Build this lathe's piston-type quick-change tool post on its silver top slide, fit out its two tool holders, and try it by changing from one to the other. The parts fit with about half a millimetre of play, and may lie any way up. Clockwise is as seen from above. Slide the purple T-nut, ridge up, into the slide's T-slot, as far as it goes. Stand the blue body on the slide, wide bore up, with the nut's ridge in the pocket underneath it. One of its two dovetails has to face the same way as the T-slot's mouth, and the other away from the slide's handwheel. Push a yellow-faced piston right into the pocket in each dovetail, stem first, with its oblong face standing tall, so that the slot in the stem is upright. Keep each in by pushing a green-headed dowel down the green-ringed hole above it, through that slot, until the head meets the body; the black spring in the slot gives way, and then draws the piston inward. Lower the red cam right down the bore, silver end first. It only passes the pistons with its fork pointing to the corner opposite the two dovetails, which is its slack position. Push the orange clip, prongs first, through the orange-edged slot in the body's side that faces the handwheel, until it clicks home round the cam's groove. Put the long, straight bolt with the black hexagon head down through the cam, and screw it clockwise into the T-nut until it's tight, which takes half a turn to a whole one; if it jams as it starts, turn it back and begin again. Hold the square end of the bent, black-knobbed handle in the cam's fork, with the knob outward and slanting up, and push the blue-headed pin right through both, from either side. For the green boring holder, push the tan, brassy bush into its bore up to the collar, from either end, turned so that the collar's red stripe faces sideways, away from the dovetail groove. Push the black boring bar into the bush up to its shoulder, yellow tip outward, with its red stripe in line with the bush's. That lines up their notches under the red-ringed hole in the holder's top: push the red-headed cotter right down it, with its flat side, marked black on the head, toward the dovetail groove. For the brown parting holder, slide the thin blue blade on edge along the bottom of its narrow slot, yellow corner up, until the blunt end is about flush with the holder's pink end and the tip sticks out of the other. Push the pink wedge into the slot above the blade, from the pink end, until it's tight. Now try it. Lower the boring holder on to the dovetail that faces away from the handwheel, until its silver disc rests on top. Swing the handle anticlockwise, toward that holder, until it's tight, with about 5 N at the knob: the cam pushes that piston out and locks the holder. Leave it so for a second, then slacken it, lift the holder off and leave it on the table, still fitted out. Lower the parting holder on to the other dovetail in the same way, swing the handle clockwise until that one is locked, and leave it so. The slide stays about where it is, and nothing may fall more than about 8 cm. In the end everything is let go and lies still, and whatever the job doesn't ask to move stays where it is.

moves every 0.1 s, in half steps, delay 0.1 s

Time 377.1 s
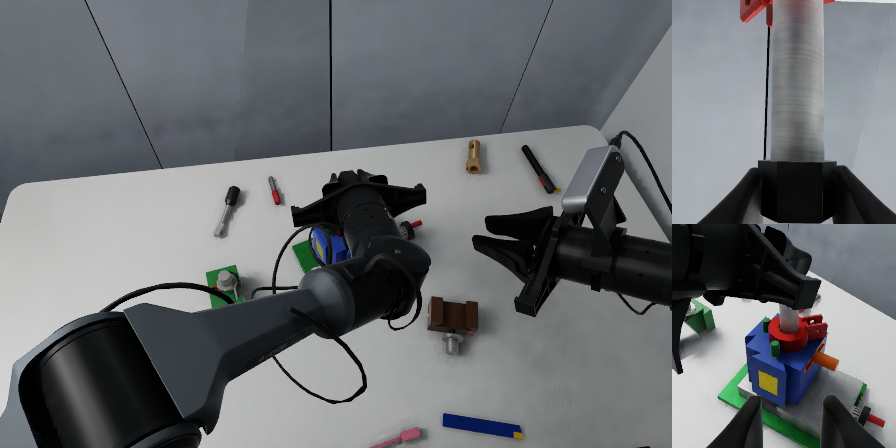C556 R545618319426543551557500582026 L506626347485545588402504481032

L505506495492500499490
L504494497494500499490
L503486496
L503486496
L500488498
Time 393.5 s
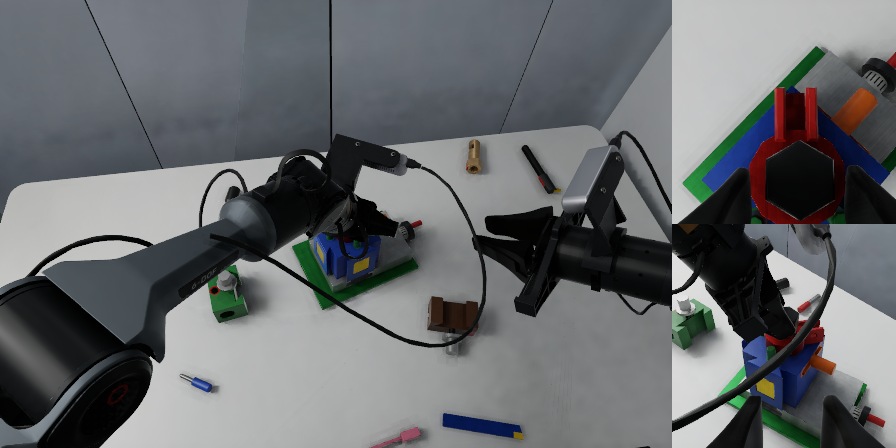C556 R545618319426543551557500582026 L507645342519585549594499465042

L505498509502502498495
L505494507502502498495
L505492507502502498495
L505492505502502500495
L505492505502502500495
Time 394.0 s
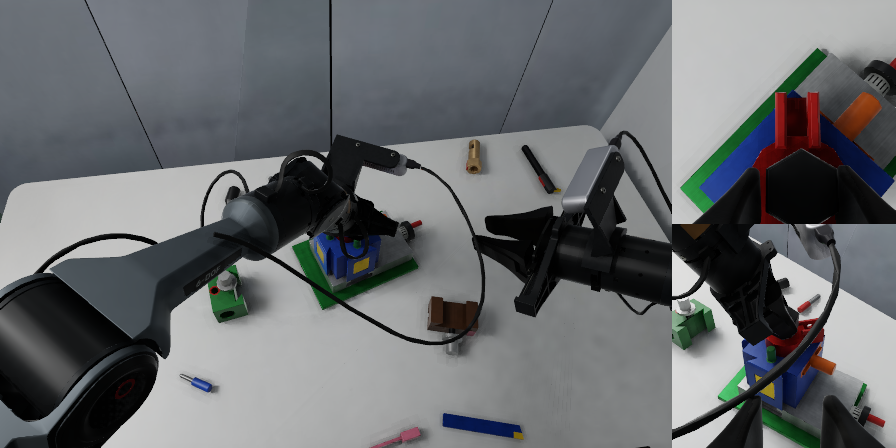C556 R545618319426543551557500582026 L507646343519585549594499465033

L504494503502500500495
L502498500500500500495
L500500498500500500495
L500500500500500500495
L500500498500500500495
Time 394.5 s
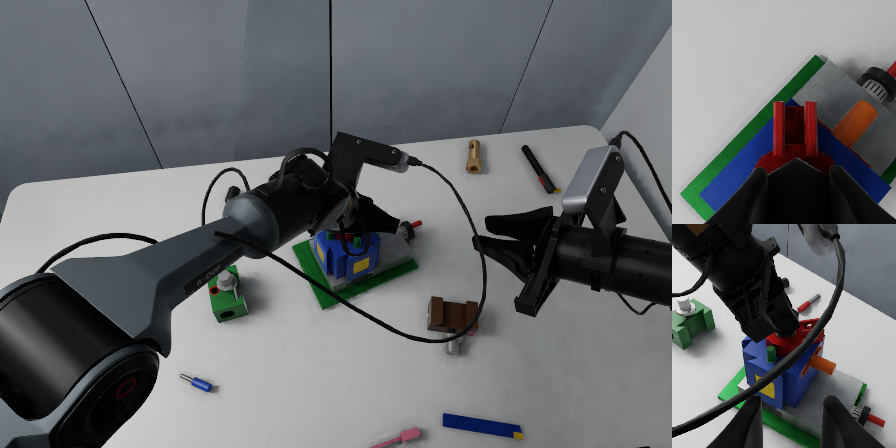C556 R545618319426543551557500582026 L508646344519585550594499465028

L500500498500500500508
L500502500500514500500
L500504500502530502500
L502502498502542502500
L500504498502544500500
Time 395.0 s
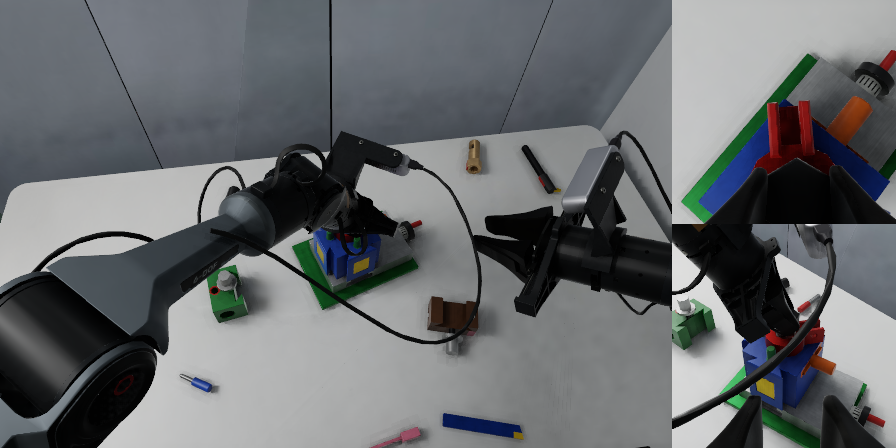C556 R545618319426543551557500582026 L508646344523585548590500456028

L500504498500546500500
L501504496500546500500
L501504496500546500500
L501504496500546500500
L501504496500546500500
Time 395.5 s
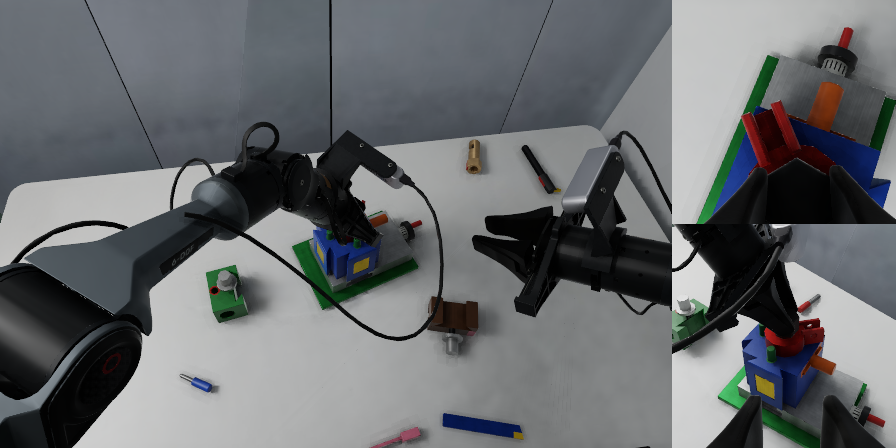C556 R545618319426543551557500582026 L508646344537584538571500430028

L503504496500546500500
L503504494498546502500
L503504494498546502500
L501504494498546500500
L501504494500548500500
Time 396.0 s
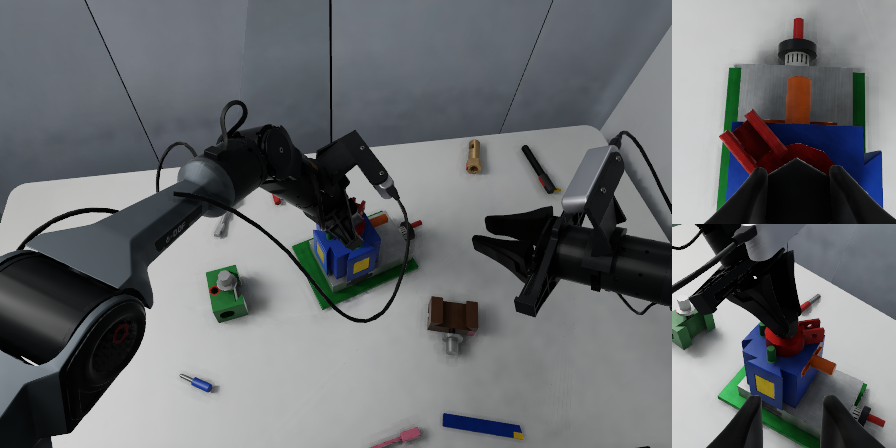C556 R545618319426543551557500582026 L508646343547585524546500411028

L501504494500548500500
L501502494498548500500
L501502494498548500500
L501502494498546500500
L501502494500532500500
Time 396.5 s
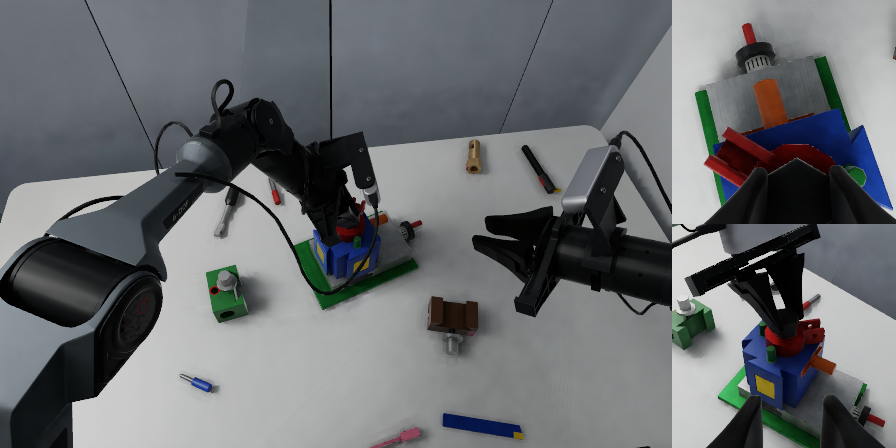C556 R545618319426543551557500582026 L508646343552585508514500401028

L501502496500518498500
L501502496498506498500
hold
hold
hold
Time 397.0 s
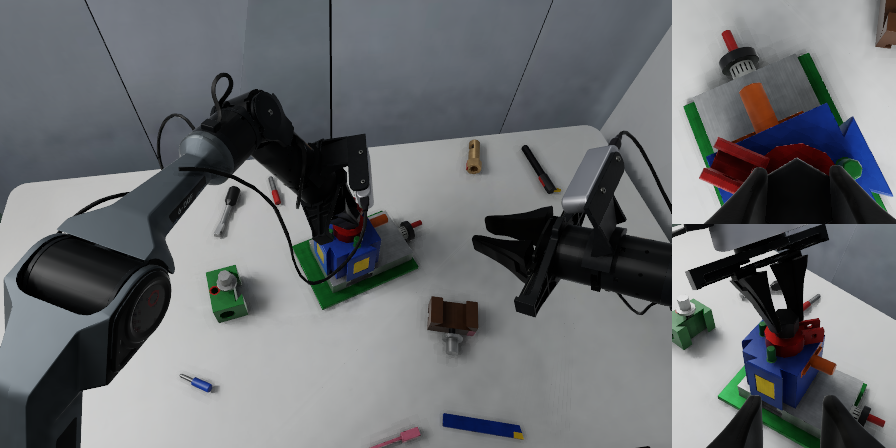C556 R545618319426543551557500582026 L508646343553585503504501400028

L500502498498500498520
L500502498498500498520
L498494498500500500512
L494486497
L486474496
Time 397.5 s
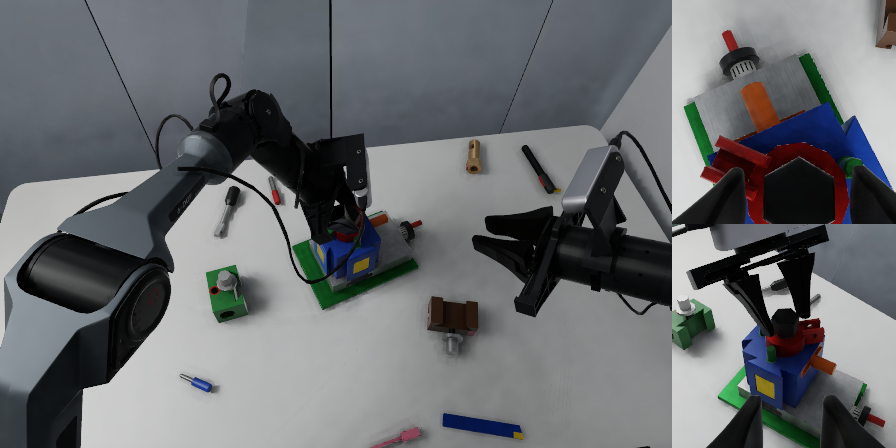C556 R545618319426543551557500582026 L508646343554584502504500400048

L478462497
L482464496
L488472496
L495484495
L497488496
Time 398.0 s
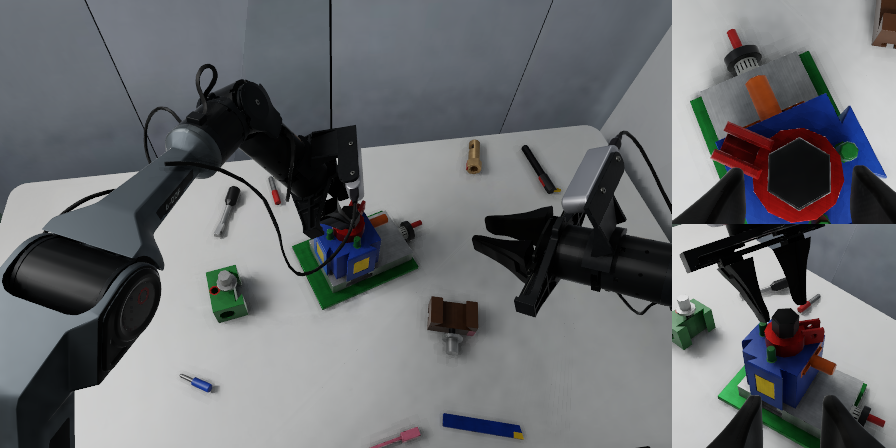C556 R545618319426543551557500582026 L506643344554584502504500400048

L498490498
L496490497
L498492498
L498494498
hold
hold
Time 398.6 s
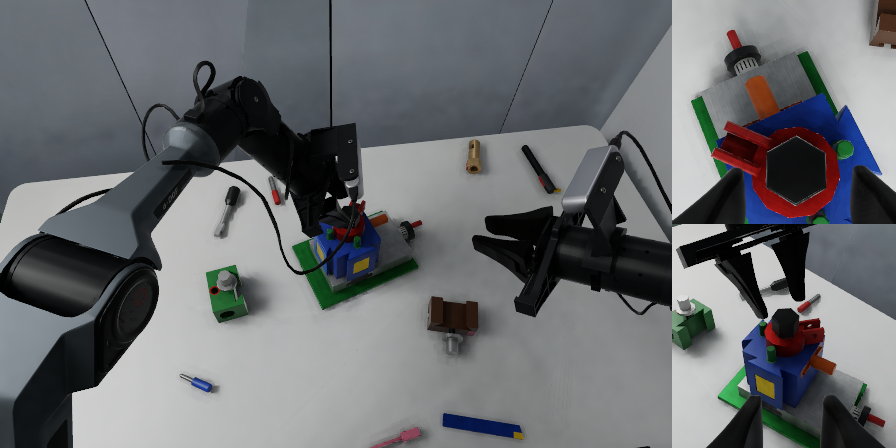C556 R545618319426543551557500582026 L505641343554584502504501400048

hold
hold
R487486510499492496522 L479482491499494490500
R471472520497482492522 L458462484498488482500
R464466528495478489512 L448452485499486476500
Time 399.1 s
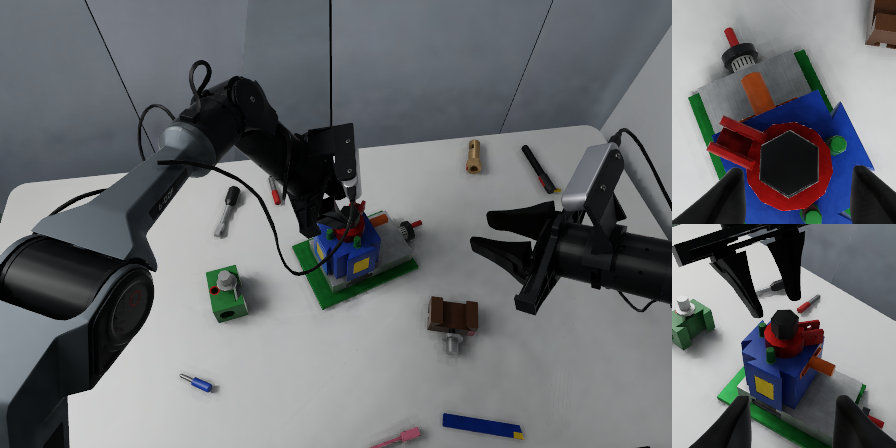C556 R545617320425544550555499583041 L503640342555584502505499400048

R458480529492474487500 L443446486503482474500
R456496530490472483500 L444448482506478473500
R460506527490474485500 L452456484505480474500
R458516529490474483500 L450456481507478475500
R453524532491472479500 L446456479507474475500
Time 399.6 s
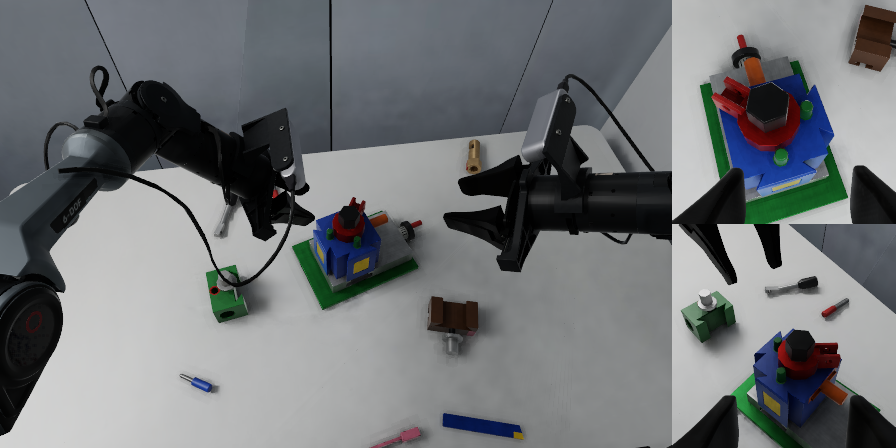C556 R537613327423553535541499591047 L492629336567574510518497402048

R460522527492476481500 L456466484507478479500
R458530529493476479500 L452466482509474479500
R453540532493474477500 L445466477509470477500
R462534527494480481500 L456474482508476483500
R460542527493480479500 L476486495506486489500
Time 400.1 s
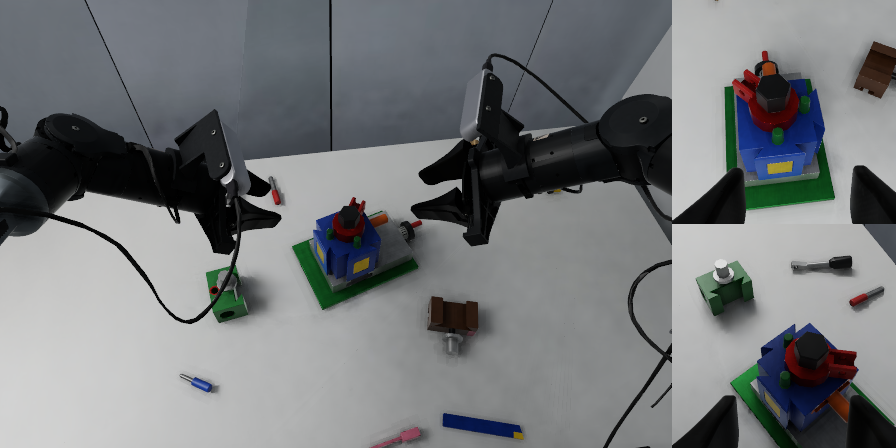C556 R528619333426564519524499597047 L481622331574563525534497406048

R456548530493478477500 L491496505503494496500
R460544525495482479500 L497502506
R460552525497482477500 L499502504
R460554525497484477500 L499502504
R458556527497484477500 L499502506
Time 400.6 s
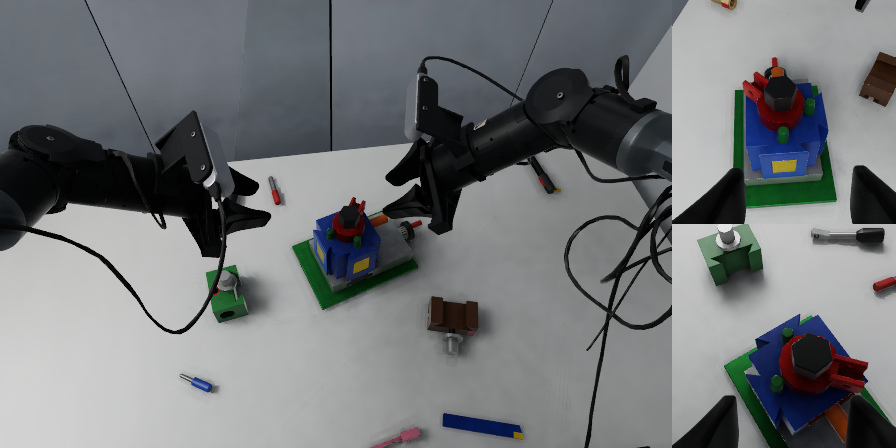C556 R519627338434575508511499599047 L479620330574561528537498407048

R474540517498490484500 L499502504
R478534513500492488500 L499502504
R480530512499494490500
R478532511499494490500
R481530510499494490500
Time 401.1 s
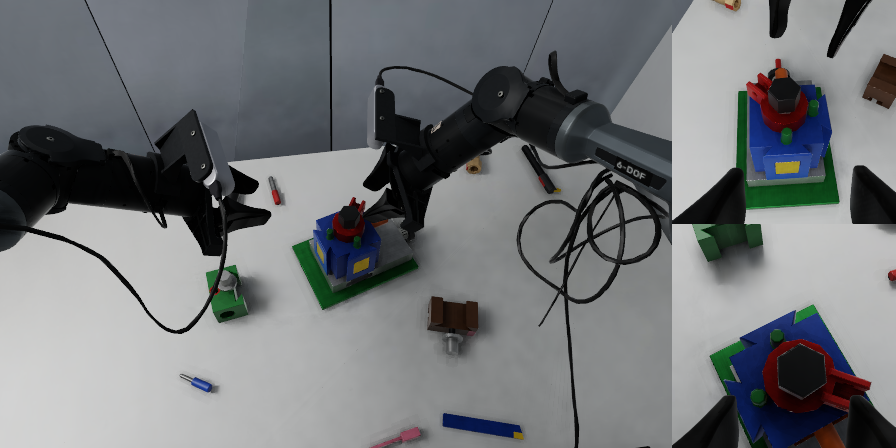C556 R514635342442581502504500600047 L479620331574560529538498408048

R485526508501496492500
R487520506501496494500
R487518506
R487516508501498496500
R487516508501498494500
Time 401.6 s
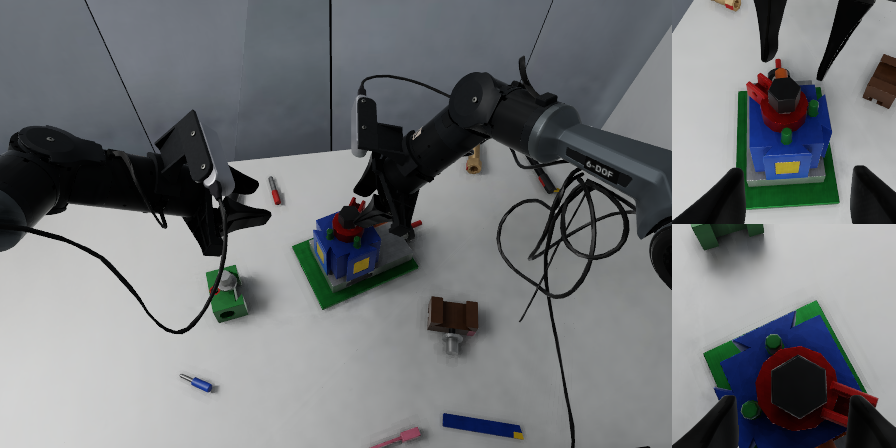C556 R511640343445584500501500600047 L479620330574560529538498407048

R489514509
R493510505
R497508504
R498504502
R498504502
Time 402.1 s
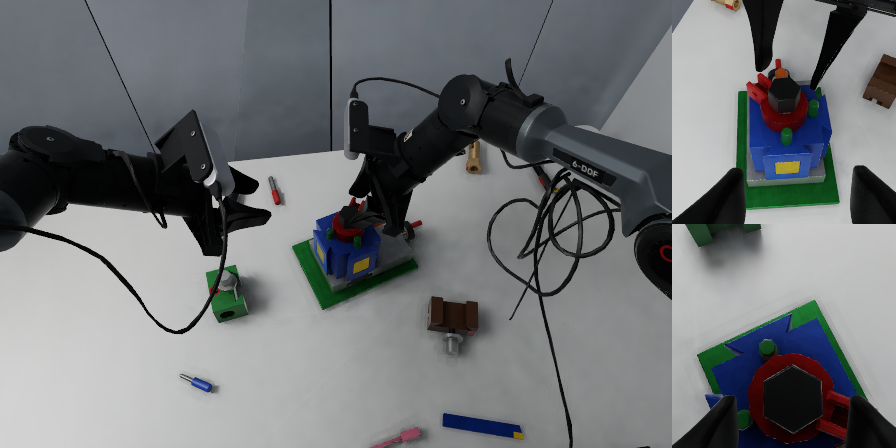C556 R510641343447585500501500600047 L479620330574560529538498407048

R498504502
R498504502
R500504502
R500502502
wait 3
R496508501500498500495
R492516501500498500495
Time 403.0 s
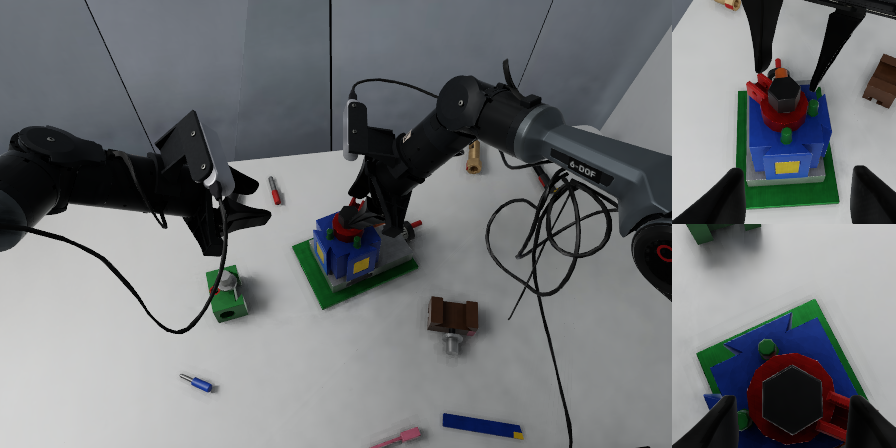C556 R510642343447585500500500600047 L479620331574560529538498407048

R488520498
R490516499
R490512501500500500495
R490512503502502502495
R489510505
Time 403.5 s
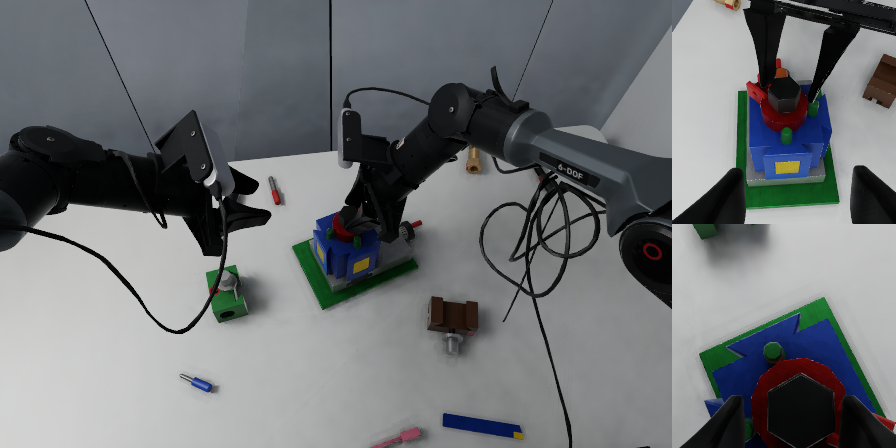C556 R508645343448586498499502600040 L479620331574560529538498408048

R493506505502502502495
R496504503500502502495
R496502501500500502495
R498500502502500502495
R498498502502502502495
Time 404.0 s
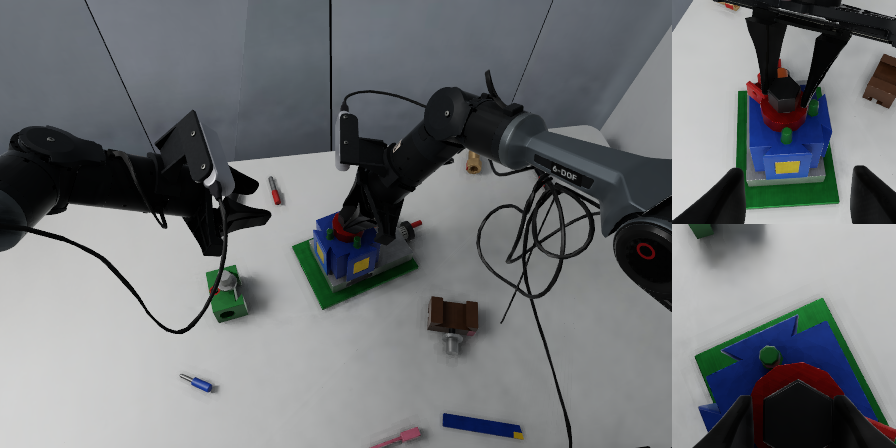C556 R508647343448586498499502600033 L479620331574560529538498408048

R498498502502502502495
R498498500500500502495
R498498498500500502495
R500498498500500500495
R500498498500500500495
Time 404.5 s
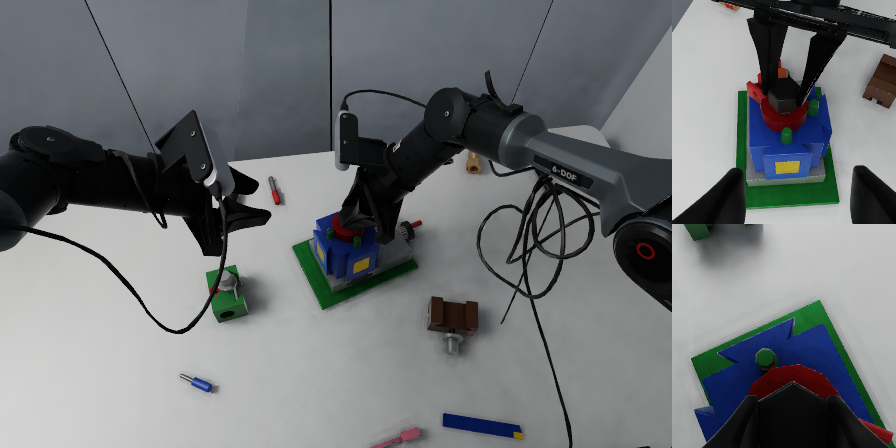C556 R507647343448585499500501600028 L479620331574560529538498408048

R500502500500516500508
R500502500500532502500
R500504502500544502500
R498502502498548500500
R498502502498550500500
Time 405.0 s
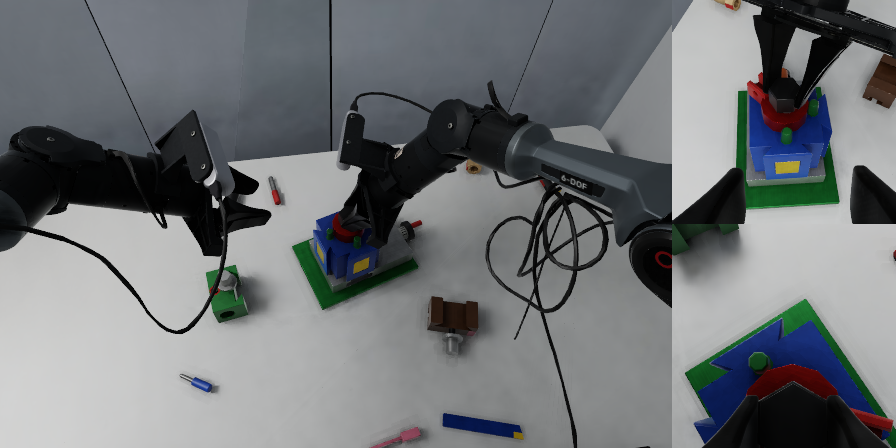C556 R507647343447585508516501599028 L479620331574560529538498408048

R500504502500550498500
R500504502500548500500
R500504502500548500500
R502504502500548500500
R500502500500548500500
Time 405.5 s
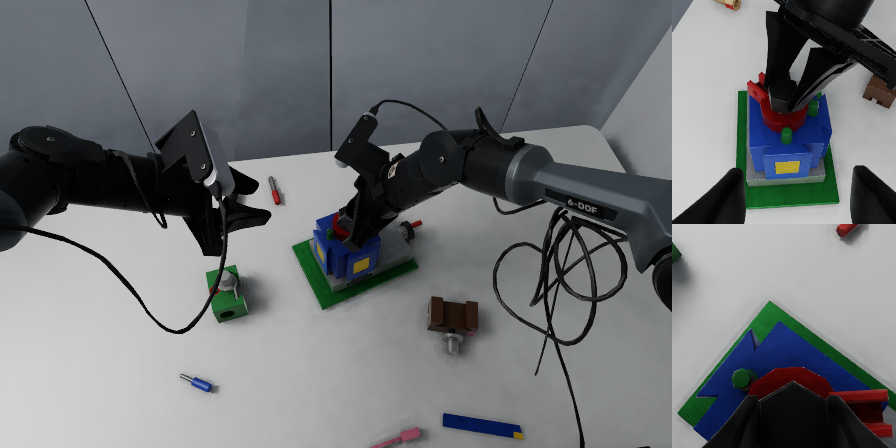C556 R507647344453585525548501588028 L479620331574560529538498408048

R502504502500550500500
R502504502500550500500
R502504502498550500500
R502504502500548498500
R504504503500548498500
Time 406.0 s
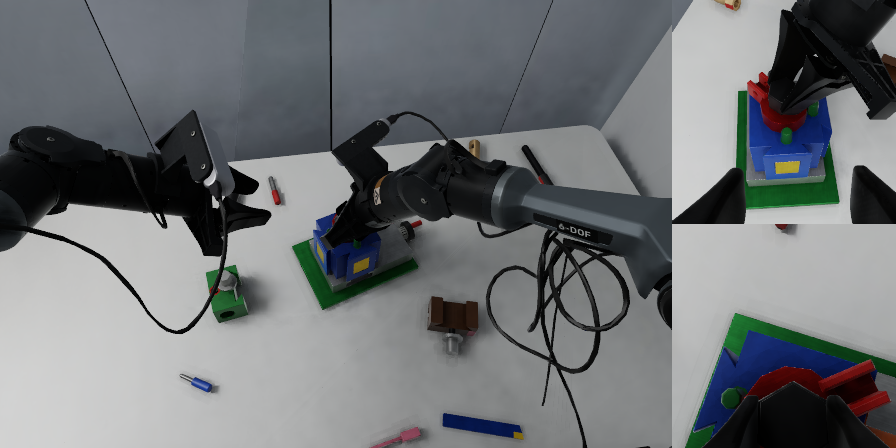C556 R507647344465585539575501566028 L479620331574560529538498408048

R504504503500548498500
R504504503498550498500
R503504504498550498500
R503504504500550498500
R504504503500552498500
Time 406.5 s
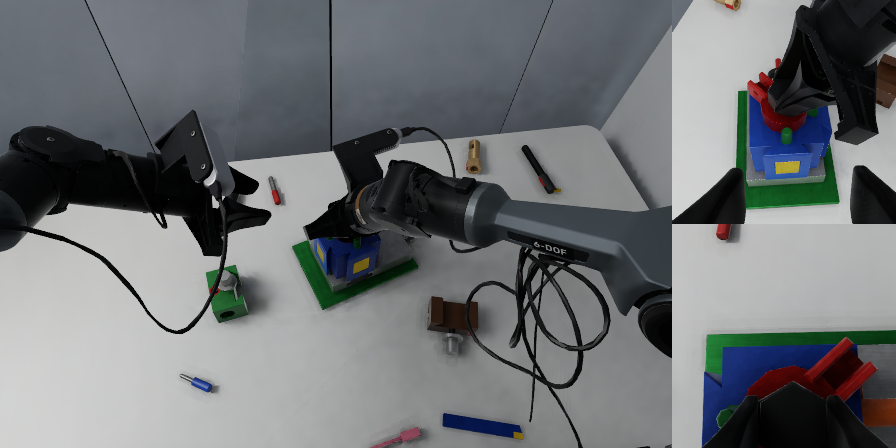C556 R508647344479585548593501538028 L479620331574560529538498408048

R504502503501552496500
R504502503501552496500
R506502503501550496500
R506502503500550498500
R506500503502550498500
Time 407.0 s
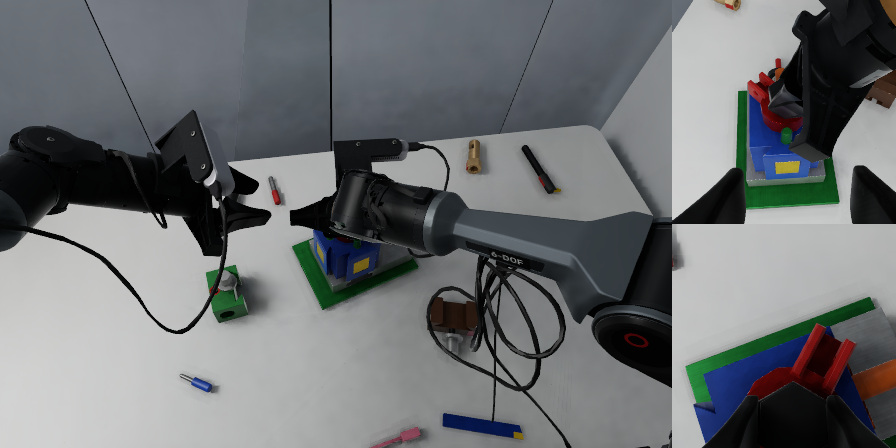C556 R508647344497586552600501504028 L479620331574560529538498408048

R504500503502550498500
R504500503502536498500
R502500502502520498500
R504500503503508496500
hold
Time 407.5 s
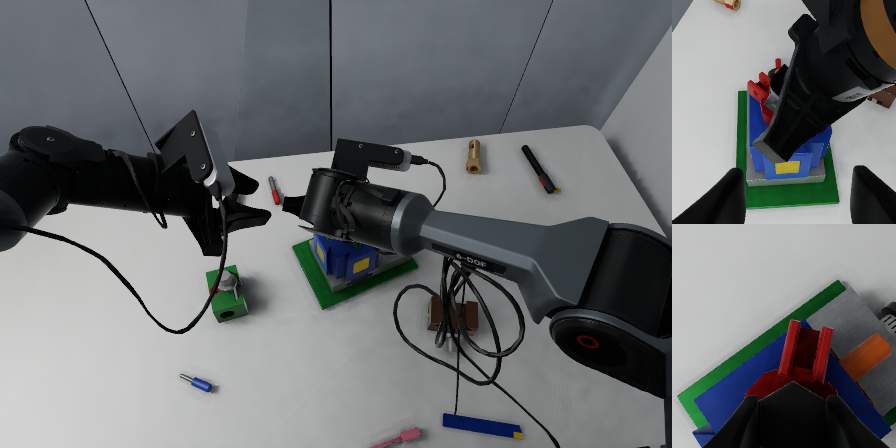C556 R508647344509586551598501480028 L479620331574560529538498408048

hold
hold
hold
hold
R501500504
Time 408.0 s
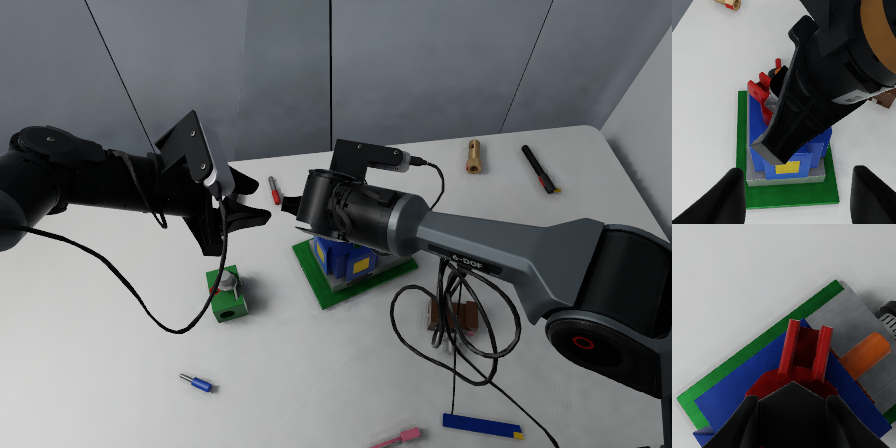C556 R508647344511585551598501479028 L479620331574560529538498408048

R501500504
R501500504
hold
hold
R502500502502500500520
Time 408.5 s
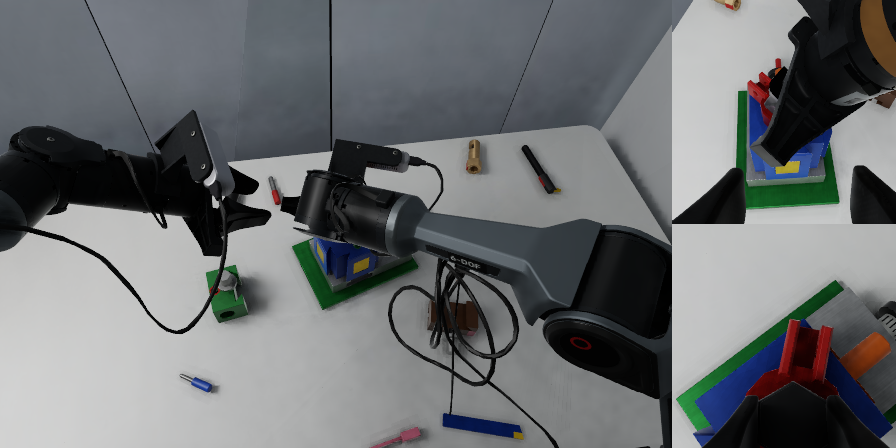C556 R508647344511585551598500479028 L479620331574560529538498408048

R502498502502500500520
R500492498500500500511
R499486494
R498474486
R497462477
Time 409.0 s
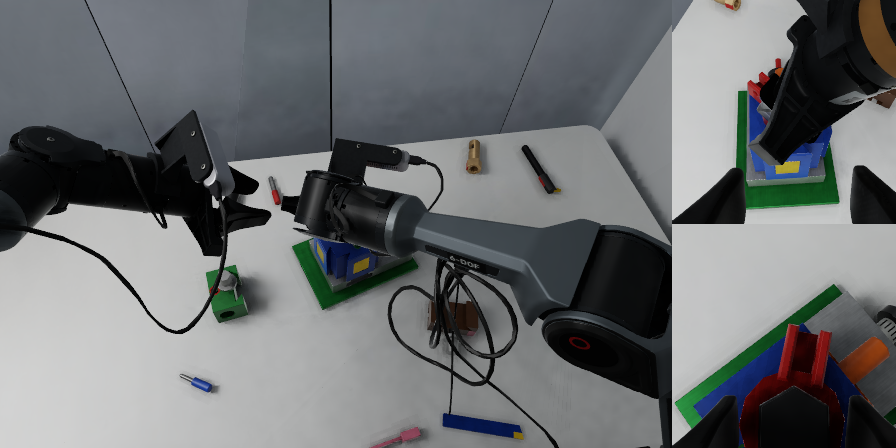C556 R508647344512585552598500478047 L479620331574560529538498408048

R497466479
R496472485
R497482490
R499486492
R499486492
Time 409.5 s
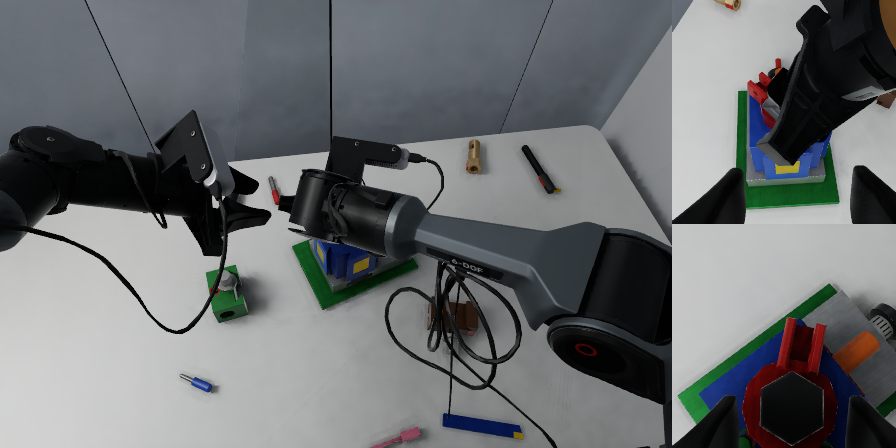C556 R508644343513584552598499479047 L479620331574560529538498408048

R499486492
R499488494
R499494496
hold
hold
